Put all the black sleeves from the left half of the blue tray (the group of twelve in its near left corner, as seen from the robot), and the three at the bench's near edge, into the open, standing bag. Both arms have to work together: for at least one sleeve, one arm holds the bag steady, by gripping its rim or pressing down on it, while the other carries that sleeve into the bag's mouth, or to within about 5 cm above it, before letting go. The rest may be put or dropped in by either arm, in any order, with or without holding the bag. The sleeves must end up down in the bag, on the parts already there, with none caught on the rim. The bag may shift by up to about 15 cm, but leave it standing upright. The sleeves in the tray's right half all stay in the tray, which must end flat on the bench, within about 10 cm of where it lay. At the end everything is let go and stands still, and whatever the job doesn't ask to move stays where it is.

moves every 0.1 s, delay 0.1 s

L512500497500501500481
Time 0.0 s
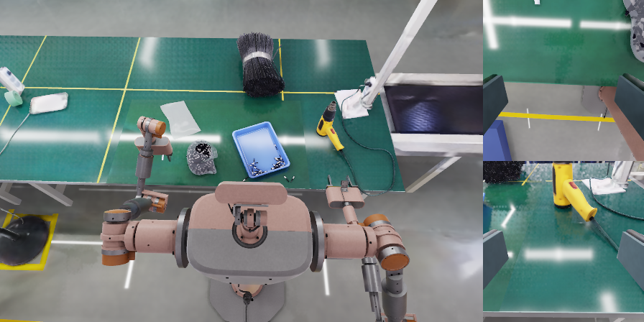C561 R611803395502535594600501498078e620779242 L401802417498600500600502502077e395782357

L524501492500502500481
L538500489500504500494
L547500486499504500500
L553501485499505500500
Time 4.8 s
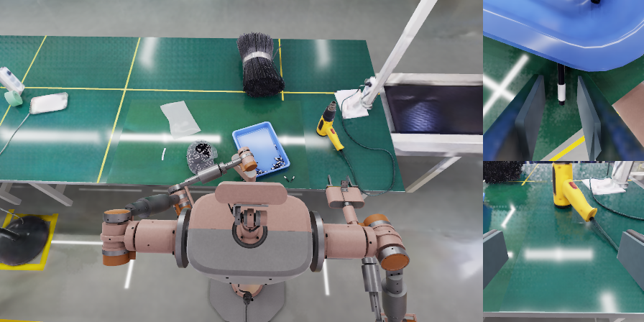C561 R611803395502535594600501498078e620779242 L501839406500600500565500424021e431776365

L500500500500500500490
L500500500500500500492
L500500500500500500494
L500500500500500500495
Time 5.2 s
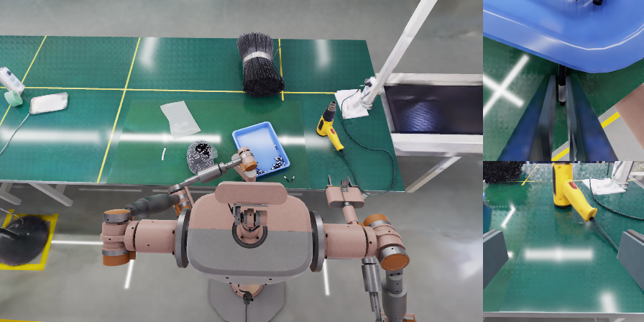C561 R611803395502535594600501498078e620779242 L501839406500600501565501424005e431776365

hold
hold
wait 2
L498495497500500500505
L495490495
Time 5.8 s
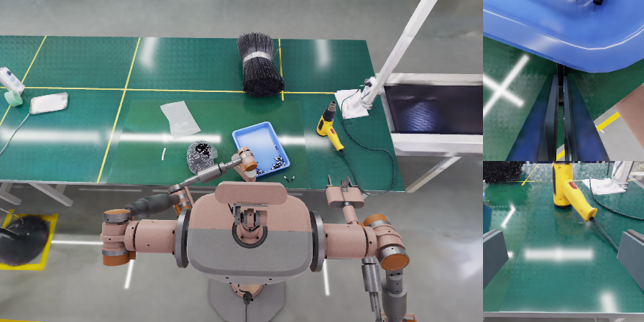C561 R611803395502535594600501498078e620779242 L501838406500600500565500424003e431776364

L494490495e498505495
L496489497e501504496
L498487498
L498486499
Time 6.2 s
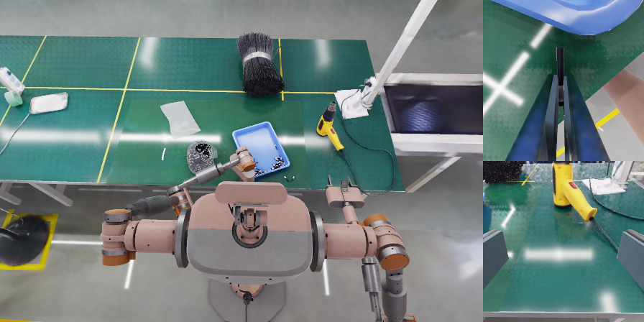C561 R611803395502535594600501498078e620779242 L499835404500600500565500424003e430777363

L498485499
L498485499
L498491500
L499491500
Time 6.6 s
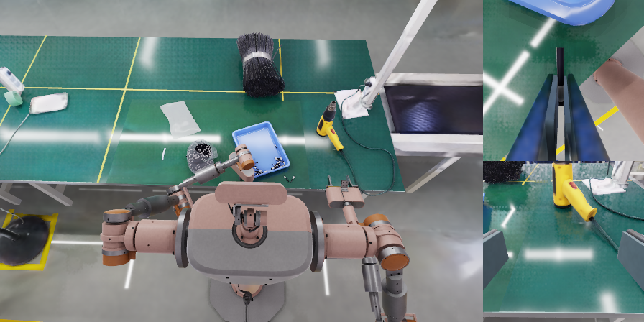C561 R611803395502535594600501498078e620779242 L499829403500600500565500424003e430776364

L500487500
L500491501
L500497501
hold
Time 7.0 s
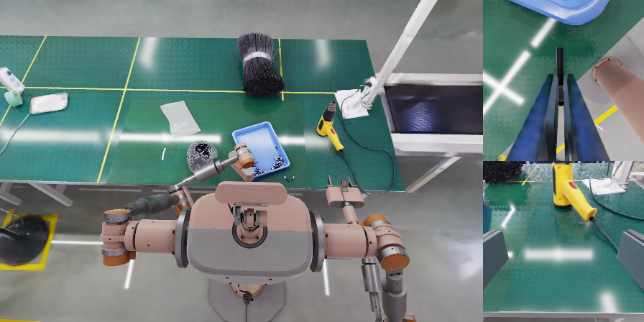C561 R611803395502535594600501498078e620779242 L498826403500600500565500424003e431776364

hold
R493502501496500500493 L496495501501493501490
R487503503492500500493 L492490502501487501497
R482502505489500500500 L488485503502481502498
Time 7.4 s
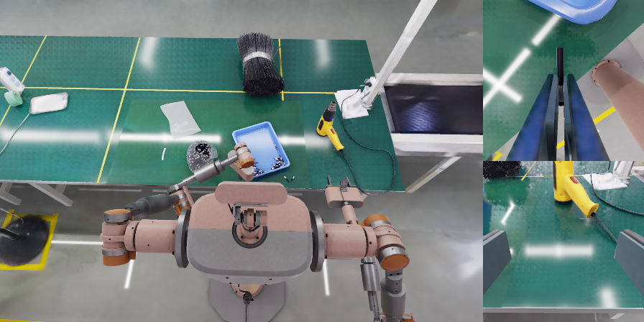C561 R610804394502538593600501498074e619780243 L498825403499600500569501427003e431776364

R478503506486500500500 L485482503502476502498
R474502507485500500500 L485480503502476501498e497498503
R472502507484500500500 L485480504502475502498e496496506
R471502508483500500500e458524558 L483479505503475503498
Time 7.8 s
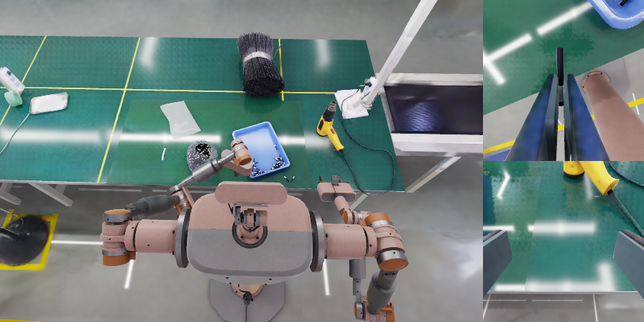C561 R600808396502559581600501497072e606791259 L491817404496600502591505459003e431776364

R470502509483500501500e462520564 L484479504503475502498
R469502509483500501500 L485480503502475501498
R470503508483500500500 L485480503502474502498e497493509
R469502508483500500500e486505568 L486481504502474502498e494490513
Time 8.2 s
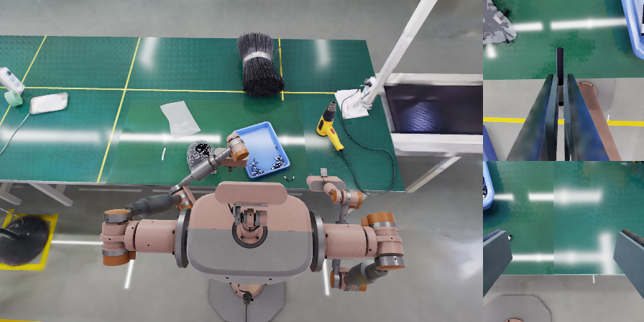C561 R588810399502579562600500497072e592798286 L484808406491600504600509499003e433775364

R469503509483500500500e495501568 L485482506503476502498
R471503509483499499500 L487484506503475502498
R471503508483499500500 L489484505502475502498e501492508
R470503508483499500500e492488556 L485479511502475502498e495485516
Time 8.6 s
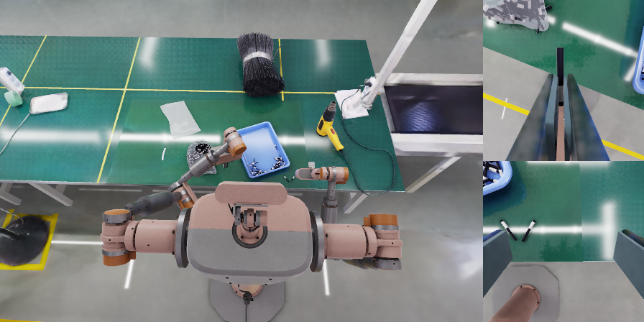C561 R576812402501592539600500497072e586798312 L479801408487599503592511538003e433772367

R470504508482500500500e498486555 L478473519502476502498
R475508507483499499500 L475477527502475502498
R478511506485499499500 L474483533502474502498
R481515504487499500500e499489526 L472491530502474502498e481482519
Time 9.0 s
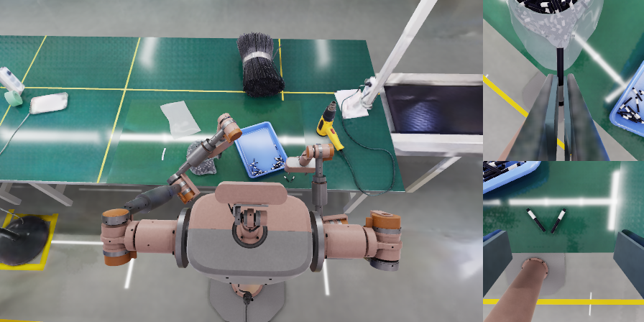C561 R565815404501599514600500497072e583792332 L470792417483599501570511570003e432766373

R485517503489500500500e506492522 L470498525502474502498e475486517
R494519502493500499500 L470502520502480502498
R498521501497500500500 L475504515502484502498
R499512500 L486503508501491501498
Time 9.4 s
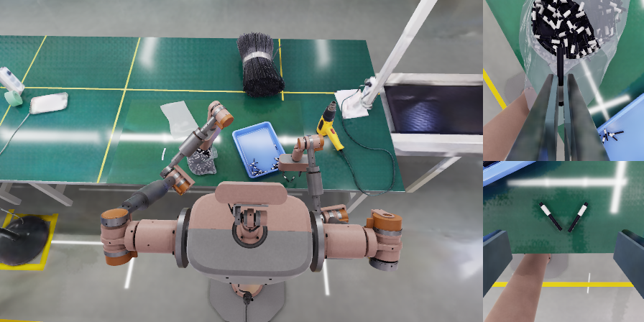C561 R560823406500600501600500497072e583789338 L459791427481598498542510590003e425761379

R500504499e508501503 L496501502e491497504
Re508500504 Le493497504
hold
hold
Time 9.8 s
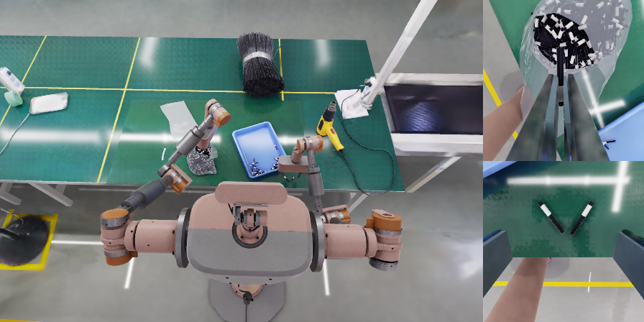C561 R559825405500600500600500497072e585790338 L456791428481598497537510592003e423761380

hold
hold
hold
R501504501500499500495 L500500500500500500525
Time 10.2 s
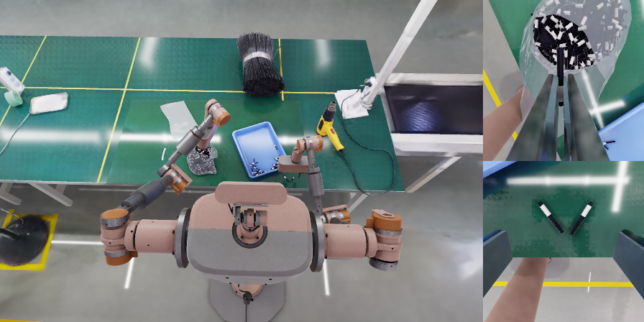C561 R559825405500600500600500497072e585790338 L456791428481598497537510592003e423761380

R501507502499499500495 L500500500500500500525
R501509502 L500500500500500500510
R501509502e514501504 Le487493507
R501509502e517501505 L497500499498500495500e479494506
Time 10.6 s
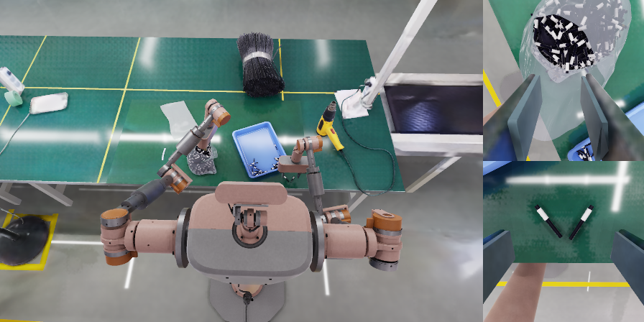C561 R560828406500600500600500497068e586790338 L457791428481598497537510593027e422761380

R503509503500498499500 L492499498496500491500
R502509502 L491499495494498485500
R501509501 L490499494493498480500
R500509500 L488500494491497479500e468507494
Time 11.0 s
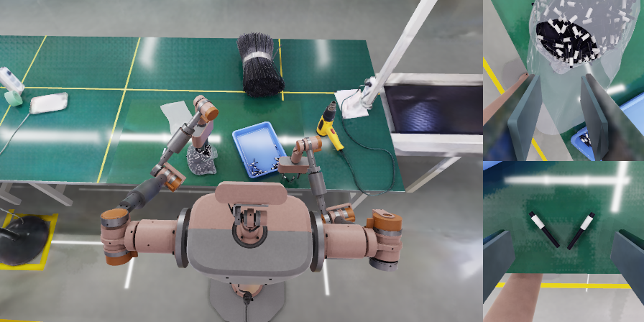C561 R560831407500600500600500498068e590790339 L454791427498599490539510592027e414761380

R500509500e511501501 L489500494491497478500e468506494
R500509500e513501503 L490500495492497479500
R502510500 L493501494492497481500
R501510500 L497506493494498487500
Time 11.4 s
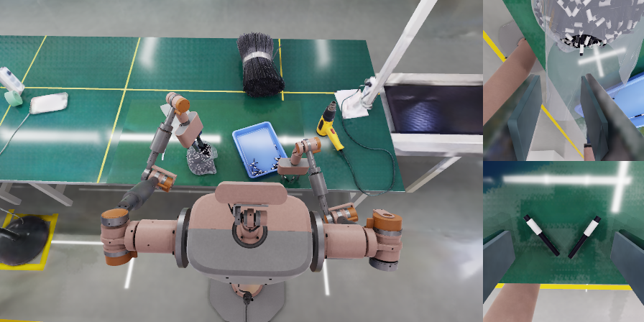C561 R560835407500600500600500499068e593791339 L449791425528593478539510591027e405765377

R500510500 L500511493496498492500
R500508500 L504515493497499495500
R500505499 L508517493498499497500
R500502499e507500502 L506509495
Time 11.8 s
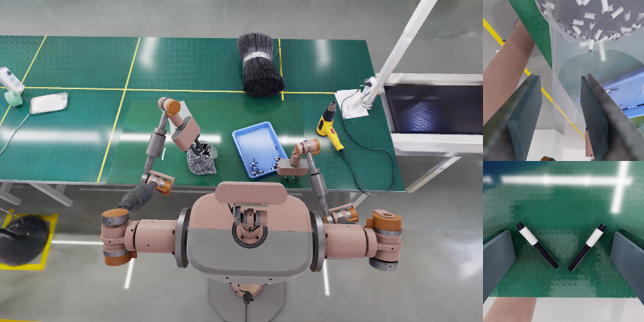C561 R560838408500600500600500499068e594791338 L450796422538589474539510592027e403769373

Re507499503 L503501498e494500499
L502499500e493498501
hold
L501498499
